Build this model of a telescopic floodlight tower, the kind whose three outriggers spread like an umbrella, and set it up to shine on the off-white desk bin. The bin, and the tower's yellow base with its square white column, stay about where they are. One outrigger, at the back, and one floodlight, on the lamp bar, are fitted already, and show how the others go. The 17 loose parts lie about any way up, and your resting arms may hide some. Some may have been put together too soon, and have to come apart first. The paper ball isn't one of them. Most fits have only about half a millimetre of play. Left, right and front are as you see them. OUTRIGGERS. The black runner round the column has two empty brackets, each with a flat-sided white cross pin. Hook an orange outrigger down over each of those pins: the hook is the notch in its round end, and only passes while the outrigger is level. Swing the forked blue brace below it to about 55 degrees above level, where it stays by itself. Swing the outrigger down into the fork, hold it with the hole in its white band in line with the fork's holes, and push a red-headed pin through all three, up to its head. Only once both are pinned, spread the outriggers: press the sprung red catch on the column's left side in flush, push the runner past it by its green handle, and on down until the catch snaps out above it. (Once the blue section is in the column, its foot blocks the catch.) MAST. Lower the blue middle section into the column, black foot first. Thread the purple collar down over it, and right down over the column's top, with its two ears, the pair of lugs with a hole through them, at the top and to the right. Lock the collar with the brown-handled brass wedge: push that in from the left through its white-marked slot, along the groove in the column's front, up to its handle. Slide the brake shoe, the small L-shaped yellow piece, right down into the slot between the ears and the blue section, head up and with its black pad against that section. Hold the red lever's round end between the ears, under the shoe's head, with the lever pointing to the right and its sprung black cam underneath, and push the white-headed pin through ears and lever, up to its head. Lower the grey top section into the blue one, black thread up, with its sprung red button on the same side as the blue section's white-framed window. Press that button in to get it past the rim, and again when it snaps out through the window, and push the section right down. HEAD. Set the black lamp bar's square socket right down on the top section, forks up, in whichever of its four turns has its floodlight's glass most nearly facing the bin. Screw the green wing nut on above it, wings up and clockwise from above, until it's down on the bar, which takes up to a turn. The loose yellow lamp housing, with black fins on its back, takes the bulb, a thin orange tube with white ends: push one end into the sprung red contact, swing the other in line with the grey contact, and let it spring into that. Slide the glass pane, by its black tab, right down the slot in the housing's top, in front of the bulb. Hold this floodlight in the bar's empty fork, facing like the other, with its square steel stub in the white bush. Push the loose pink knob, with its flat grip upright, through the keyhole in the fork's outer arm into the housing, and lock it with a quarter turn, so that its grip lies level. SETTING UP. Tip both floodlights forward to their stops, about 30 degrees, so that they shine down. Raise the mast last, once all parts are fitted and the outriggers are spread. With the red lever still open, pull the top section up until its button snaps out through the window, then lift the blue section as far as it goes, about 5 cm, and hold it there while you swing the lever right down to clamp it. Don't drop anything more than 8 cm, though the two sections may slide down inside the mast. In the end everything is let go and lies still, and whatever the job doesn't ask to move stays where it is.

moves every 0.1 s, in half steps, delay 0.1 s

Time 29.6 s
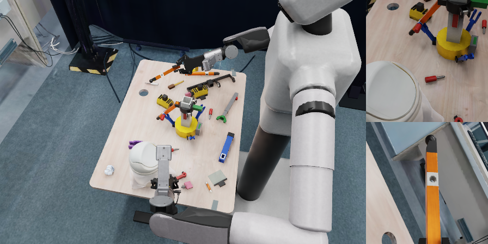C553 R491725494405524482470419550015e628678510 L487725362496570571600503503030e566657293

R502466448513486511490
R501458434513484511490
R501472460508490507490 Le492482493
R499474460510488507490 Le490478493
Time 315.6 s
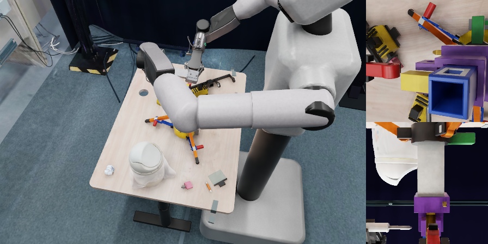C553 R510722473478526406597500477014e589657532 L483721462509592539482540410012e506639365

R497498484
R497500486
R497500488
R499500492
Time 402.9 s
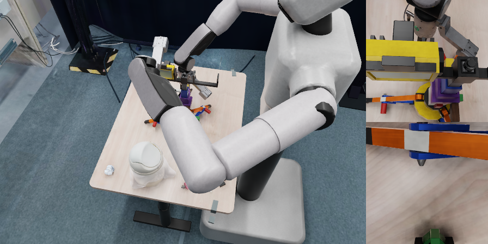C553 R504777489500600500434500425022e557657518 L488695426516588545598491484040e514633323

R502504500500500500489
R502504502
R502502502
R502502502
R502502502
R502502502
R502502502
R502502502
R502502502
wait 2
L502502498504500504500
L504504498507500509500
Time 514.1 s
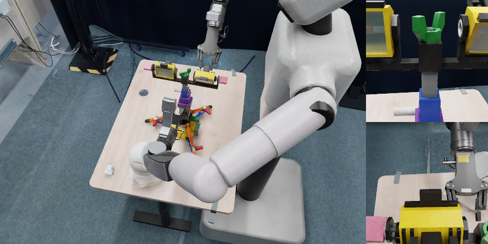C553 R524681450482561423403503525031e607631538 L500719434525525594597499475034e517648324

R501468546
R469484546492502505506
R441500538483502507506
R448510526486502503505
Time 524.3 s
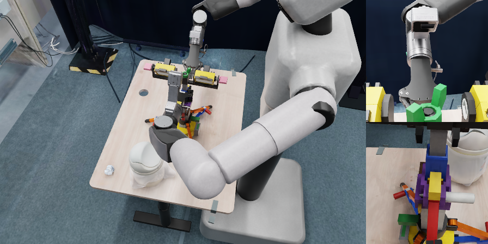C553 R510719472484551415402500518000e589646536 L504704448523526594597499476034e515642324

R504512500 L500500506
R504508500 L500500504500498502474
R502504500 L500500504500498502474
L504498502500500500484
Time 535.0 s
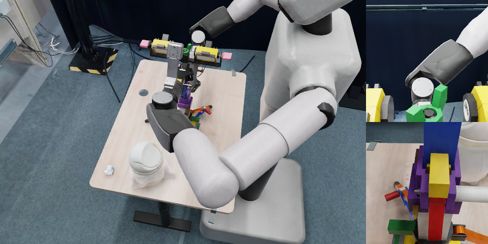C553 R507736460483550415402500520000e582656531 L504677448522527594597500477018e519632316

R499506490 L500496500
R499506490 L500496500
R499506490 L500496502
R499506490 L500496502
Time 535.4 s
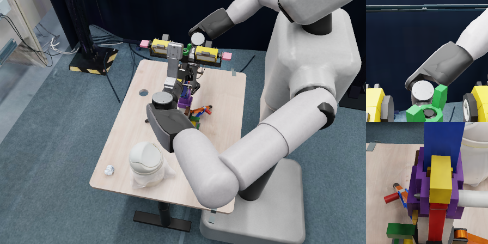C553 R507737458483550415402500519000e581657530 L504677448522527594597500477018e519632316

R499506492 L500496502
R499504492 L500496500
R499504492 L500496500
R500502494 L500496502
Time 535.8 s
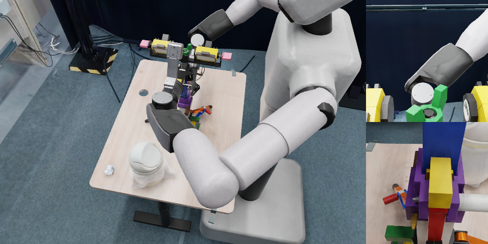C553 R506737457483550415402500520000e581658530 L504677448522527594597500477018e519632316

R502500494 L500496502
R502500496
R502500496
R502500496
R502500496
R502500496
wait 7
L500498500
L500500500
L500502500
hold
L500504500
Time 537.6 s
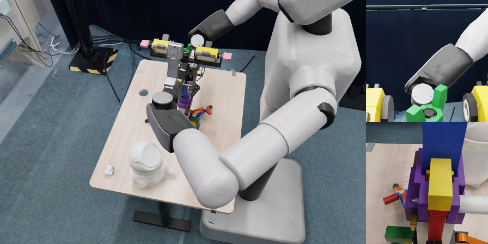C553 R506738456483550415402500520000e580658530 L504677448522526594597500477018e519632316

L500506500
L498506500
L498506500
L500506500
L500504500
L498504500
L498506500
L500506500
L500504498
L498504498
R501492512 L500506498
R504484524 L500506498
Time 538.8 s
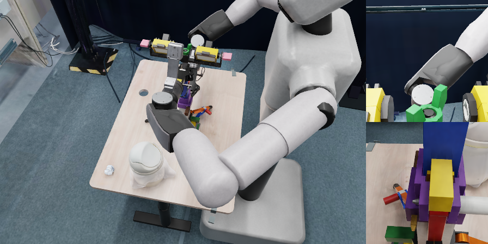C553 R507737456484550415402501519000e581658530 L504677448523526594597500477018e519632316

R501482534 L500506498
R497486536 L500508498
R496488532 L500508498
R496492522 L498508498
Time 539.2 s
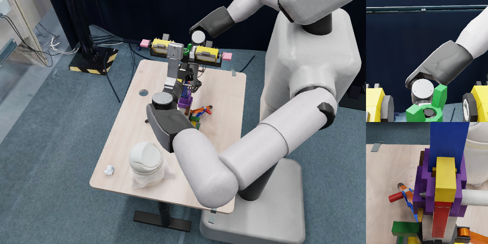C553 R509734461485549414402501518000e583656531 L504677448523526594597500477018e519632316

R495494520 L498508498
R497492520 L498508498
R496492524 L498508498
R496492524 L498508498
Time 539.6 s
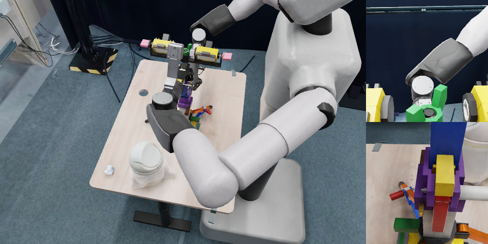C553 R509733463484549414402501518000e583655532 L504677448523525594597500477018e519632316

R494492524 L500508498
R493494520 L500508498
R493498514 L500508498
R493500514 L500508498
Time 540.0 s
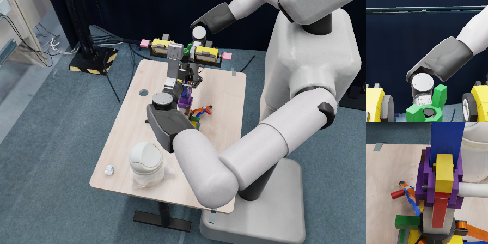C553 R509732464485549414402501518000e584654532 L504677448522525594597500477018e519632316

R493500512 L500508498
R493500512 L500506498
R493500512 L500506498
R493500512 L500506498
R493500512 L500506498
R495500510 L500506498
R497500508 L500506498
R498500504 L500506498
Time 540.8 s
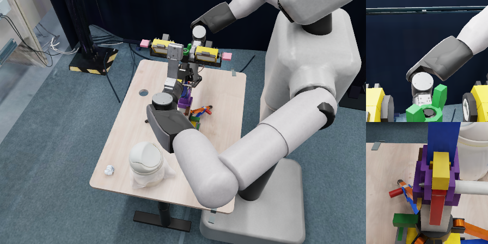C553 R509732465484550415402500519000e584654532 L504677448522525594597501477018e519632316

L500506500
L500504500
L500504500498500498514
L500504498498500498510
L502506498498500500506
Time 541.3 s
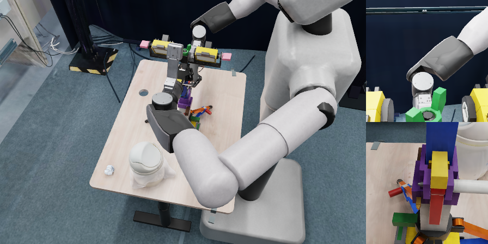C553 R509732465483550415402500519000e584654532 L504676448522525594597500477027e519632316

L502508498
L502508498
L502508498
L502508498
L502508498
L502506498
L502504498
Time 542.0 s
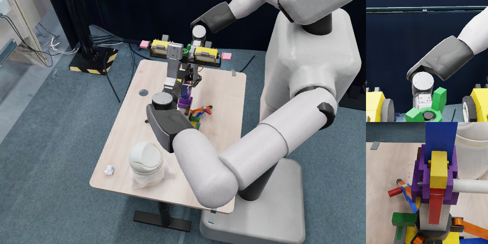C553 R508732465483550415402500519000e585653533 L504677448522526594597500477027e520632315

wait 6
R505492516 L495500484
R508482531 L492498469
R508472551 L491494461
R510466559 L493494461
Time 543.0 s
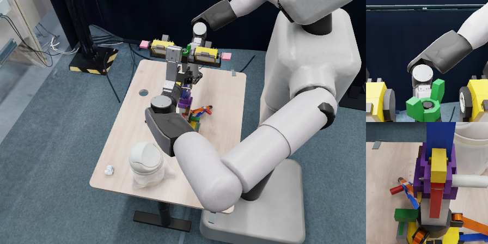C553 R510730469484550415402501519000e586652533 L503677444522526594597500477027e521632313

R507474547 L494496473
R507474547 L492494469
R510468553 L491490455
R504476548 L489492463
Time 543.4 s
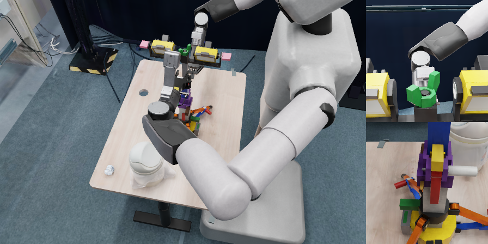C553 R512724479484549415402501519000e589648535 L502676437523526594597500477027e525631309

R507476545 L487488457
R510470551 L484482441
R506474549 L482484447e534506470
R502488524 L482484447e532508472
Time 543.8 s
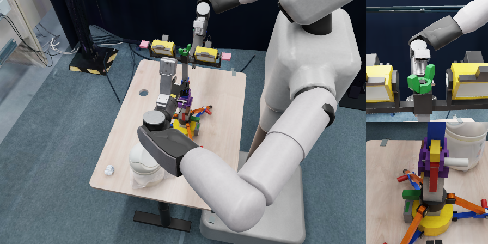C553 R513718491483550415402501520000e592645536 L499673426522526594597500477027e531630303

R502498504 L484484445
L480486446
L488490471
L490490477
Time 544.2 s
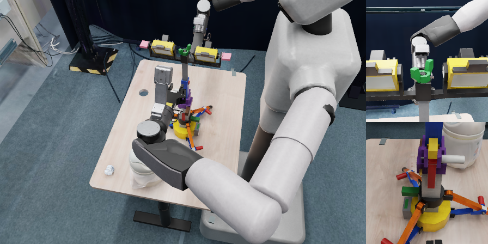C553 R513717491483550415402500520000e592644536 L497671417522526594597500477027e536630299

L492490475
L488490473
L492490477
L493490483
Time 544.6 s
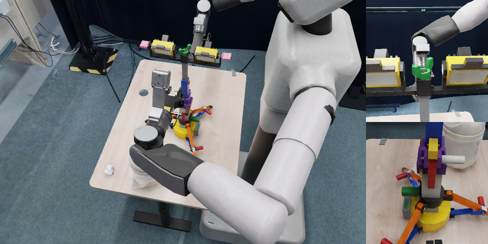C553 R513717491483550415402500520000e592644536 L496670413523526594597499477027e538629298

L493492485
L493492485
Re492490501 L493492485
Re492490501 L493492485
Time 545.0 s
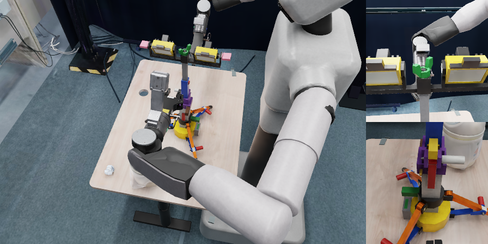C553 R514717491483549415402500519000e592644536 L495669409523526594597499477027e540629297

L495496492
L496496496
hold
hold
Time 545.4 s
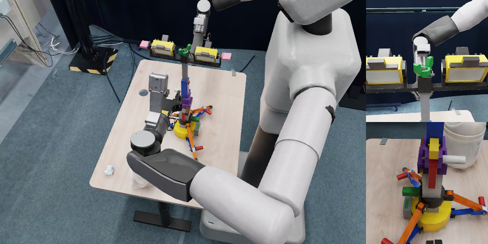C553 R514717491483550415402500519000e592643537 L495668408522526594597500477027e541629296

hold
hold
hold
hold
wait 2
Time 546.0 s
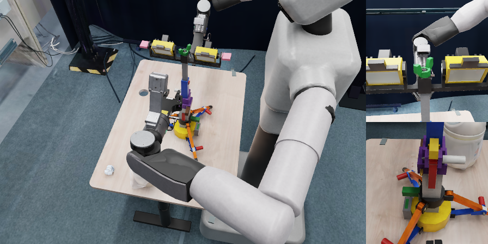C553 R514717491483550415402500519000e592643537 L495668408522526594597500477027e541629296

hold
hold
hold
hold
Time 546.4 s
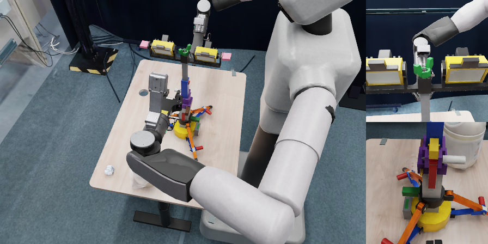C553 R514717491483550415402500519000e592643537 L494668408522526594597500477027e541629296

hold
hold
hold
hold
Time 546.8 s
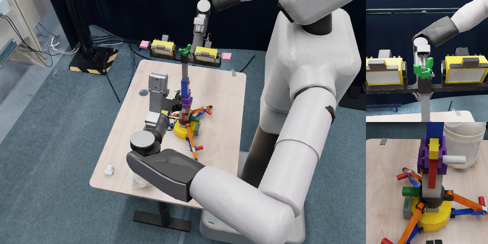C553 R514717491483550415402500519000e592643537 L494668408522526594597500477027e541629296

done
